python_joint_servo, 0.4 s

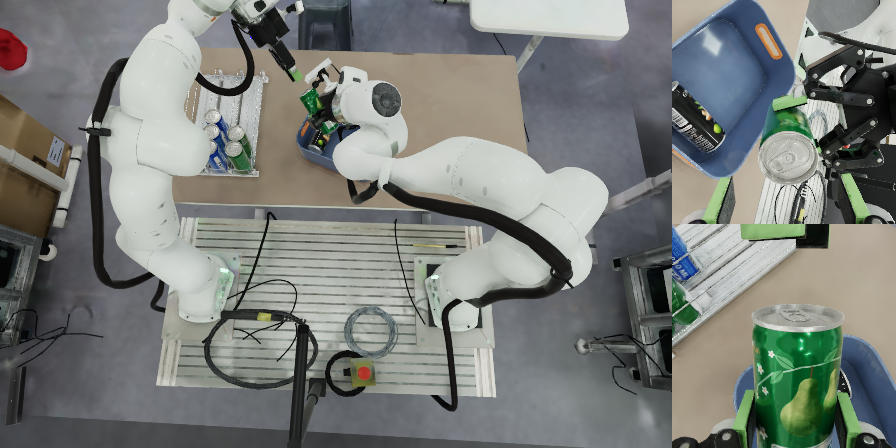R joints 25 -10 22 -137 13 166 -9, 421 40 211, 42 45 -79, 73 -68 -1, 53. L joints -31 18 23 -86 -50 72 50, 479 101 273, -54 -58 -61, -59 -26 77, 71. Camera -194 -26 1155, 29 1 -96, 3 -100 0
right.servo_j([0.439, -0.176, 0.390, -2.391, 0.225, 2.889, -0.152])
right.gripper.move(0.053)
left.servo_j([-0.538, 0.322, 0.404, -1.505, -0.876, 1.261, 0.879])
left.gripper.move(0.071)

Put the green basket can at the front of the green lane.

right.gripper.move(0.013)
left.servo_j([-0.602, 0.259, 0.385, -1.652, -0.868, 1.380, 0.890])
left.gripper.move(0.070)
